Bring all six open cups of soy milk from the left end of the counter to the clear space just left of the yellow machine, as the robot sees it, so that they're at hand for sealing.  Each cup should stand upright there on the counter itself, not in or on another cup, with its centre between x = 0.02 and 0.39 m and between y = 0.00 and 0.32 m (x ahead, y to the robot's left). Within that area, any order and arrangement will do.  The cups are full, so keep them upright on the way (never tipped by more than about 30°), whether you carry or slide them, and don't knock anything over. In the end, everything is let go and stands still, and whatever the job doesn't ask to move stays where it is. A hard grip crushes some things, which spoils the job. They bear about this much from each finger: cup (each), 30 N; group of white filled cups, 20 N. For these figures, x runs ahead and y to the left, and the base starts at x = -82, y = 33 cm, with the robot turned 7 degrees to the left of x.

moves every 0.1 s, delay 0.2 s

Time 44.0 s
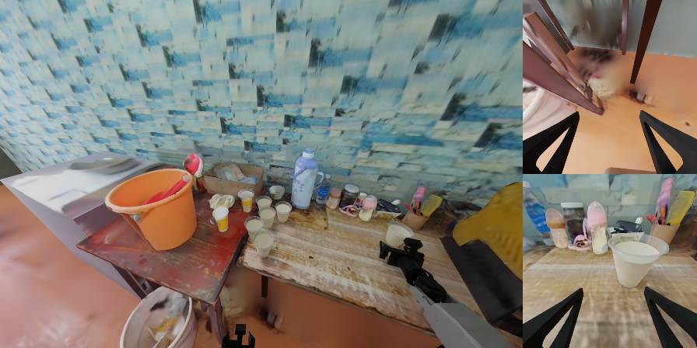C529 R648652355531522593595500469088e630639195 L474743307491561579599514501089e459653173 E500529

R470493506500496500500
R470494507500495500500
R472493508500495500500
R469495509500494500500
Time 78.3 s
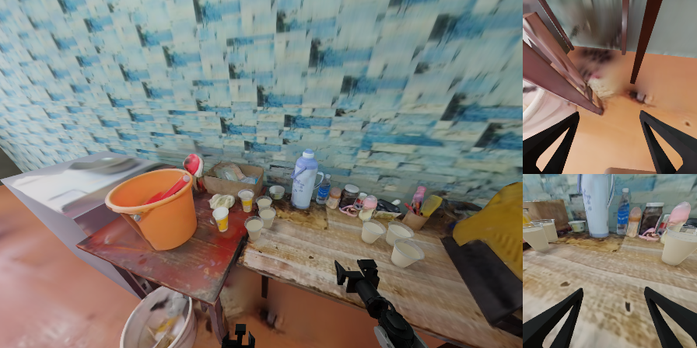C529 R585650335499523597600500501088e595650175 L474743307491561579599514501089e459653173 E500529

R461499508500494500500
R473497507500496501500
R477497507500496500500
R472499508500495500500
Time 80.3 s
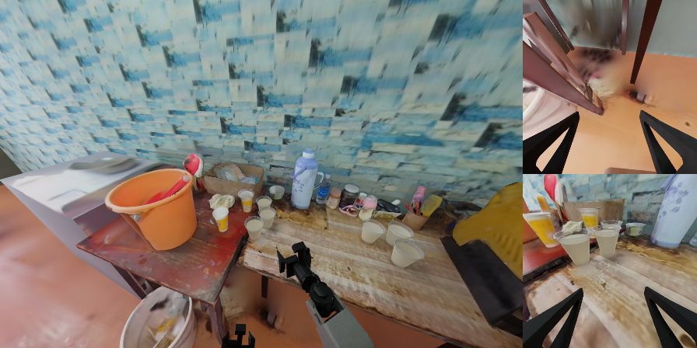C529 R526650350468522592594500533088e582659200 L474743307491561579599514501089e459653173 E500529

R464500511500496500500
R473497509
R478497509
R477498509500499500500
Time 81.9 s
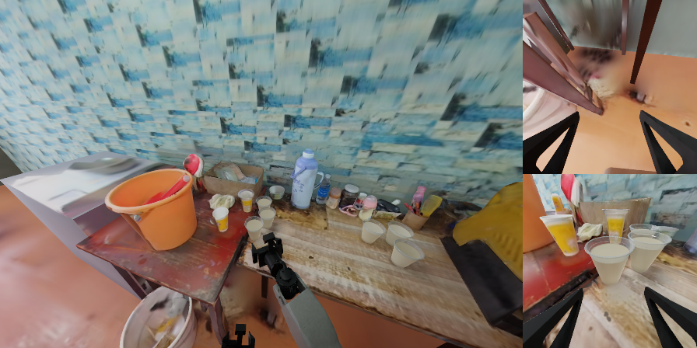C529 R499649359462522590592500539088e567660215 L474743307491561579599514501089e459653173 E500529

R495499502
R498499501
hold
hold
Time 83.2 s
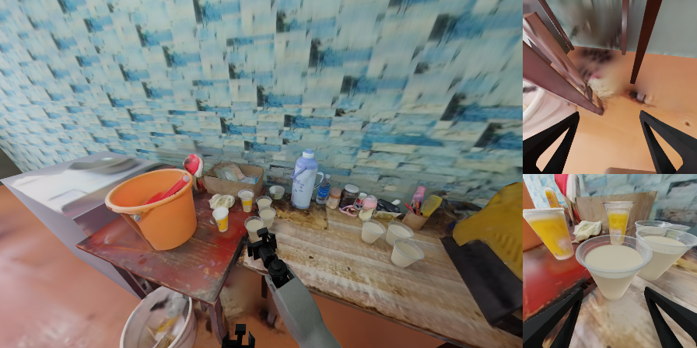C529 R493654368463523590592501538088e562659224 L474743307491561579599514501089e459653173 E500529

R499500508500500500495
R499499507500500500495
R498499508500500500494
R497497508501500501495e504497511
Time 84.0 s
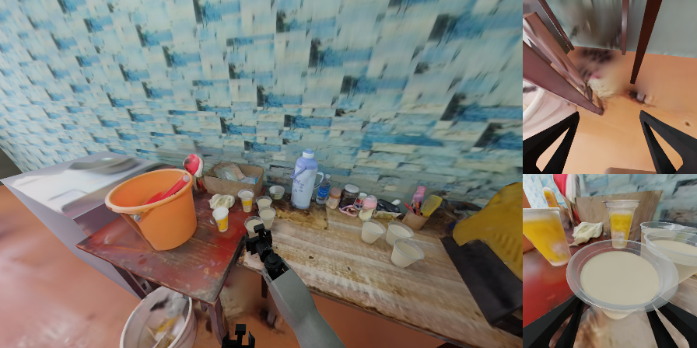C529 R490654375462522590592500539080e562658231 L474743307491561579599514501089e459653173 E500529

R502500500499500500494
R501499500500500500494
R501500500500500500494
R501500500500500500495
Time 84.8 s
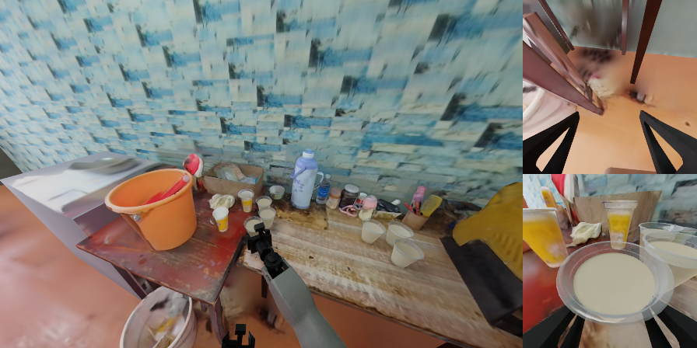C529 R490654376463522590592500538069e563658232 L474743307491561579599514501089e459653173 E500529

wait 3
R501490499
R502482497
R507481489
R511478482
R517481479
R521488479
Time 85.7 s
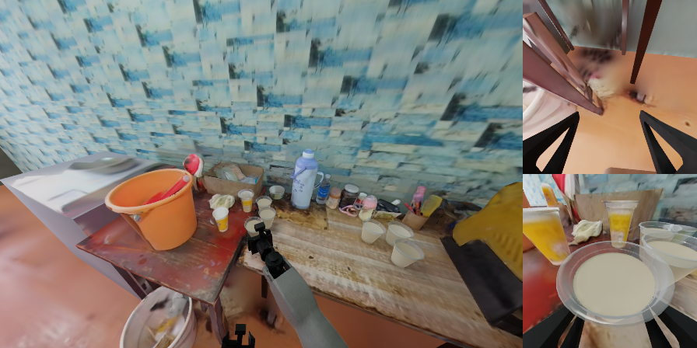C529 R492652373462525589592500539069e564658230 L474743307491561579599514501089e459653173 E500529

R524493480
R525491482
R525491484
R526491485
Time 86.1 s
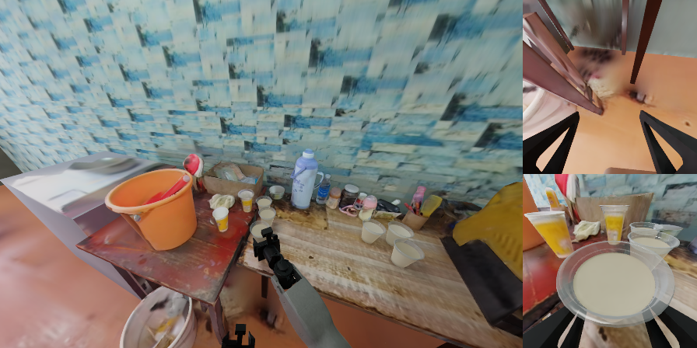C529 R500650364463525589592500538069e571659222 L474743307491561579599514501089e459653173 E500529

R527491486
R528491487
R528491488
R528491489
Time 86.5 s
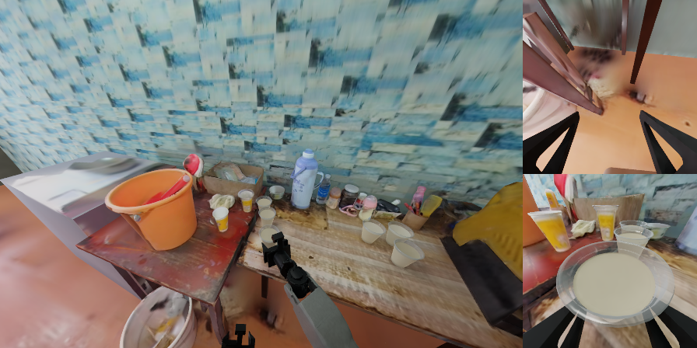C529 R510650358463525589592500538069e579659215 L474743307491561579599514501089e459653173 E500529

R531491490
R534491490
R537491490
R525492493
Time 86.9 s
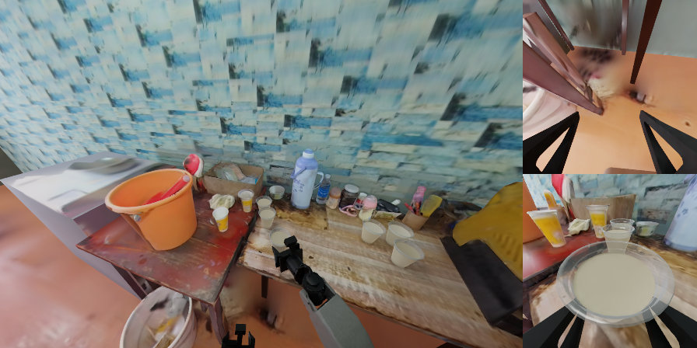C529 R522650353463525589592500538069e587658208 L474743307491561579599514501089e459653173 E500529

R524491494
R528490494
R535488493
R529492496
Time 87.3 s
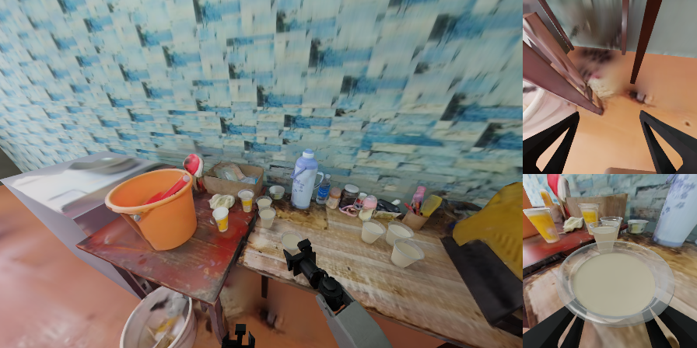C529 R533650350462525589592501539069e595656203 L474743307491561579599514501089e459653173 E500529

R526492496
R527491496
R534490495
R529492498
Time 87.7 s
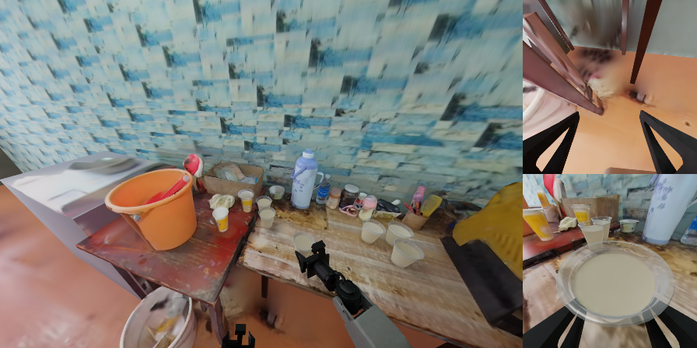C529 R545650348462525589592501539069e603654199 L474743307491561579599514501089e459653173 E500529

R526491498
R527490497
R535491497
R529492499
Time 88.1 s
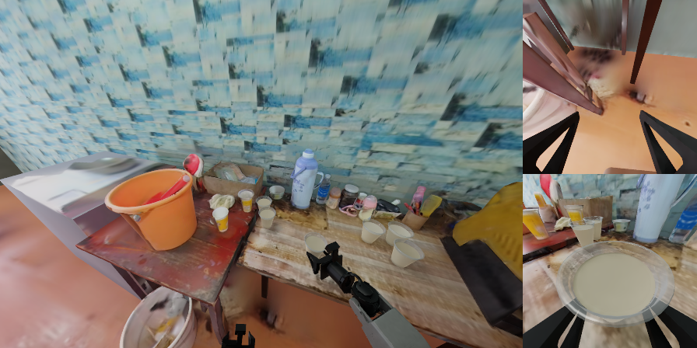C529 R557650347462525589592501539069e609651195 L474743307491561579599514501089e459653173 E500529

R526493499
R528492498
R536493499
R529494501
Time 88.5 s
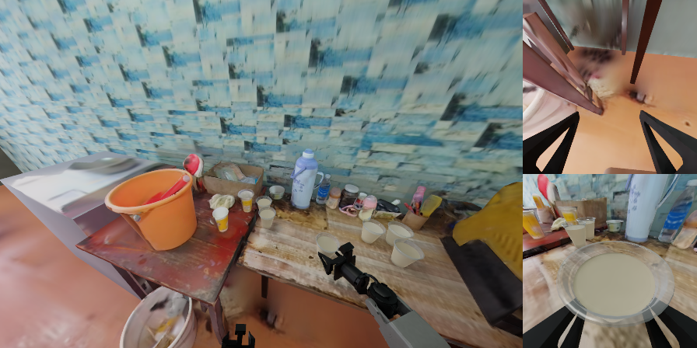C529 R569649346462525589592501539069e615647192 L474743307491561579599514501089e459653173 E500529

R525493501502501500500
R528491500502501501500
R536492500502503500500e503495493
R529494501502503499500e501497495
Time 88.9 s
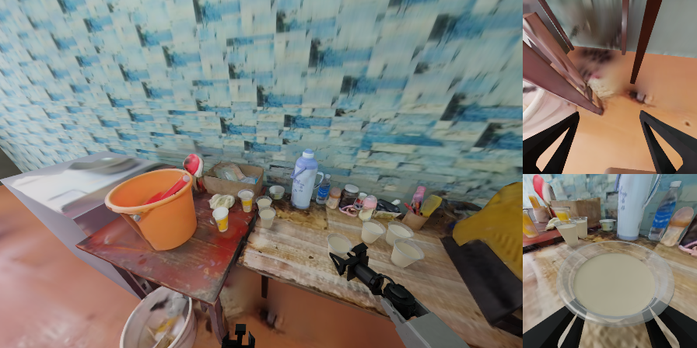C529 R581649346463525590593501538069e620644190 L474743307491561579599514501089e459653173 E500529

R522493501502505500500
R522493500502507501500
R528493500502511501500
R531493502502513501500
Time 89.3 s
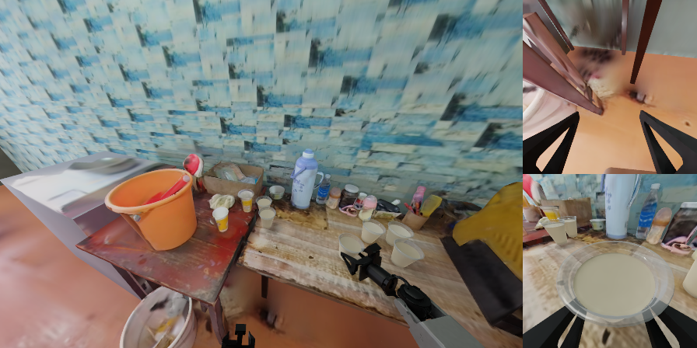C529 R594649346469525592595500533069e620643188 L474743307491561579599514501089e459653173 E500529

R528493502502512501500
R528493501502512501500
R530493502502512500500
R530494502501511500500
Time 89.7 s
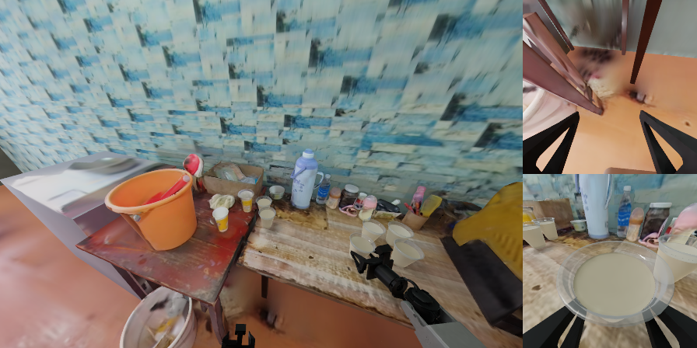C529 R606649346484525596599500516069e617645185 L474743307491561579599514501089e459653173 E500529

R527497502501508501500
R524497503502506500500
R518496503503504500500
R512497503503502500500
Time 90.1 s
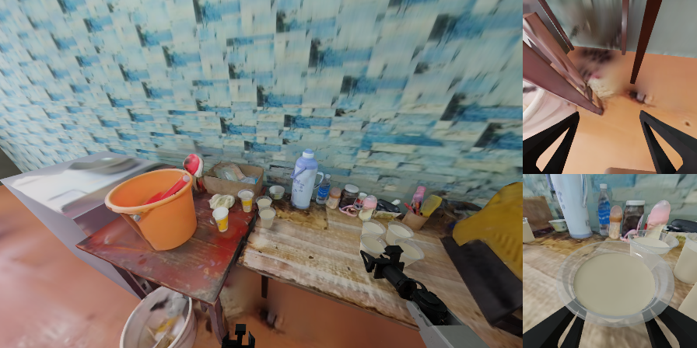C529 R617651346497526597600500503069e614646185 L474743307491561579599514501089e459653173 E500529

R510498502503502500500
R508499502
R506497502
R504497502
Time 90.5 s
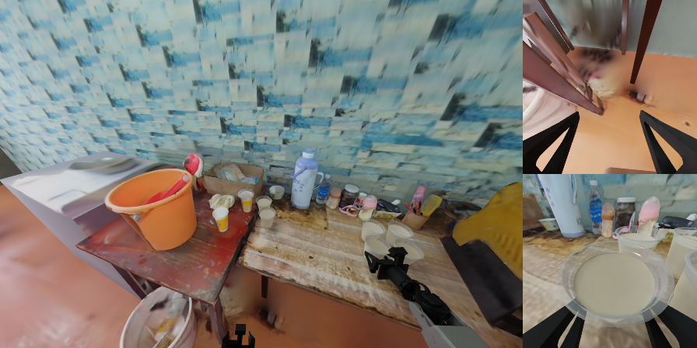C529 R622653346500525597600500500069e614646185 L474743307491561579599514501089e459653173 E500529

R502498502
R501501501
R501502501
hold
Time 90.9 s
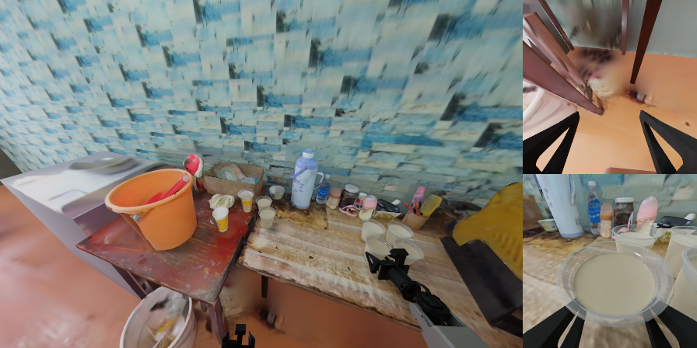C529 R624654346500524597600500500069e614646185 L474743307491561579599514501089e459653173 E500529

hold
R499497501
R499497501
R500497501
hold
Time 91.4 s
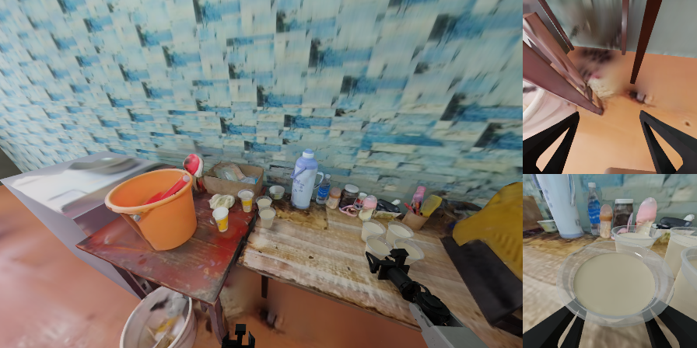C529 R624654347500523597600499500069e613647185 L474743307491561579599514501089e459653173 E500529

hold
R500499500500500500522
R500499500500500500522
R500499499500500500514
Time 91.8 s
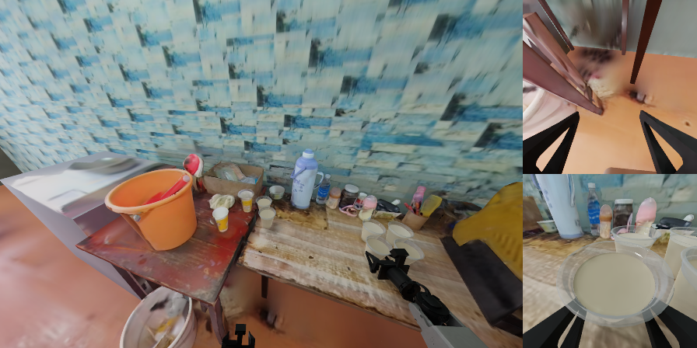C529 R624654347501522597600500500072e613647185 L474743307491561579599514501089e459653173 E500529

hold
hold
hold
hold
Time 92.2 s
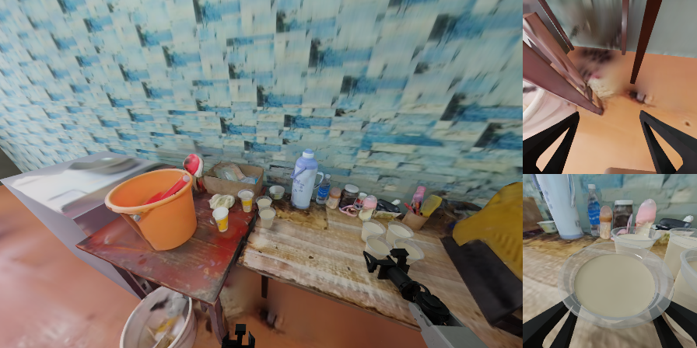C529 R624654347501522598600499500088e613647185 L474743307491561579599514501089e459653173 E500529

R500499489
R500499479
R499501470
R498501467
R493499468
R488497470
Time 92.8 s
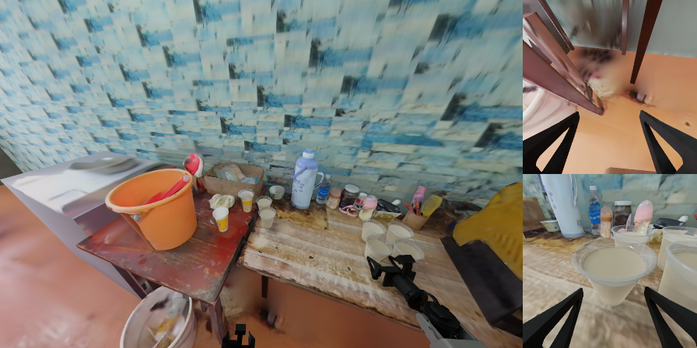C529 R624654339501522598600499499088e612645178 L474743307491561579599514501089e459653173 E500529

R480496477
R475495483
R472494492
R468494498499499501500
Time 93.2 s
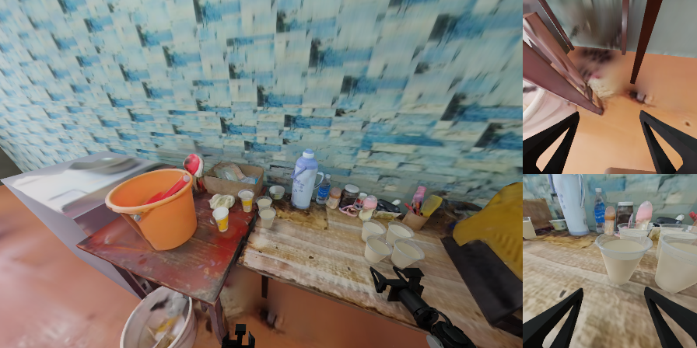C529 R619652329500522597600499500088e609642168 L474743307491561579599514501089e459653173 E500529

R470494503
R472492506500499500500
R471492509
R471494510501498500500
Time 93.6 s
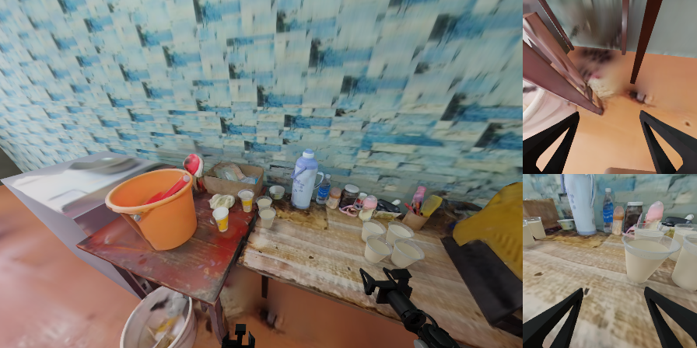C529 R606651328499523597600500501088e605643167 L474743307491561579599514501089e459653173 E500529

R469496513
R468497515500498500500e486511517
R466496516
R477495512501499501500
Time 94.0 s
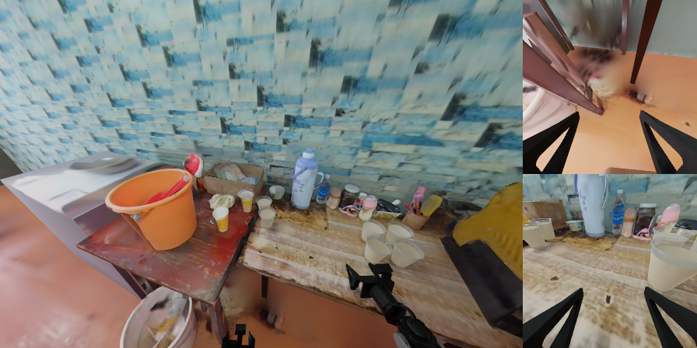C529 R594650332497523597600499503088e602646171 L474743307491561579599514501089e459653173 E500529

R477496512501498501500
R474497515500498500500
R467500517499497500500
R476496514
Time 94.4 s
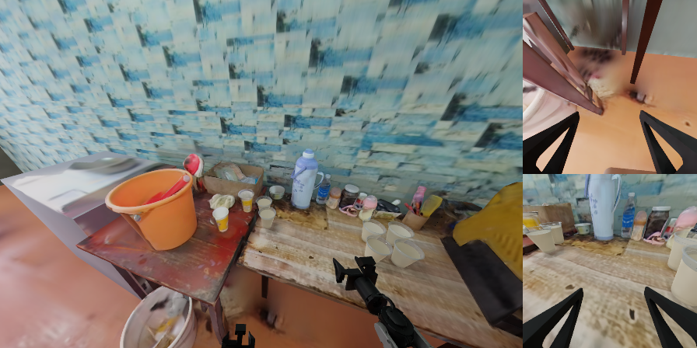C529 R583649337494522597600500506088e597650177 L474743307491561579599514501089e459653173 E500529

R479496514501499500500
R474498516500498499500
R466501518499497500500
R477496515
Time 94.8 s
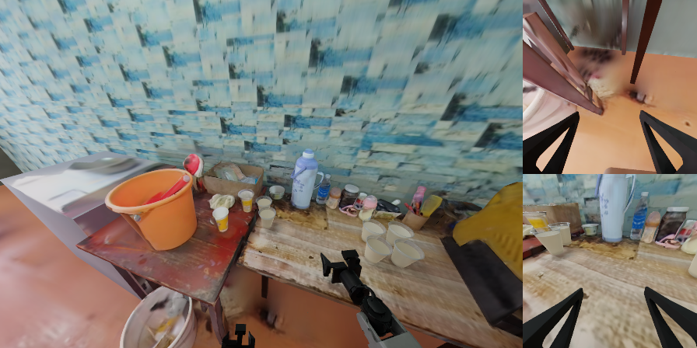C529 R572649343491522597600500509088e594653184 L474743307491561579599514501089e459653173 E500529

R479495515501499500500
R474497517501498500500
R467501519499497500500
R477497515
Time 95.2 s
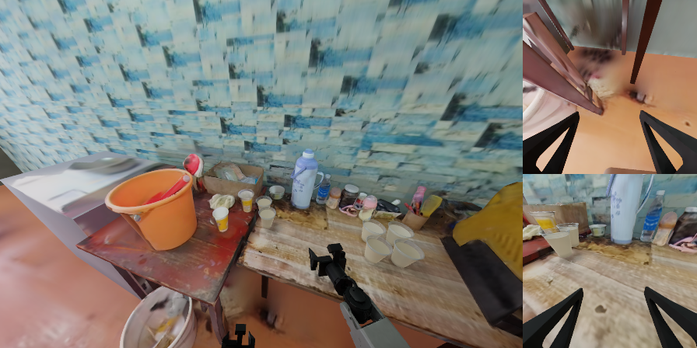C529 R561649349488522597599500512088e590656191 L474743307491561579599514501089e459653173 E500529

R479495516501499500500
R475497518501498500500
R467501519
R475497515
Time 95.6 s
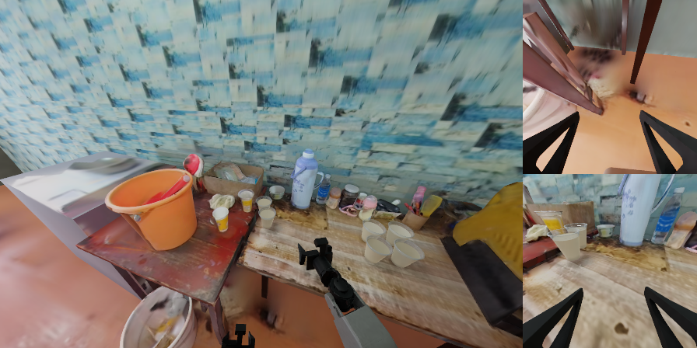C529 R551649355485522596599500515088e586658199 L474743307491561579599514501089e459653173 E500529

R477496515500499500500
R473498517500498500500
R469500519499498500500
R476497515
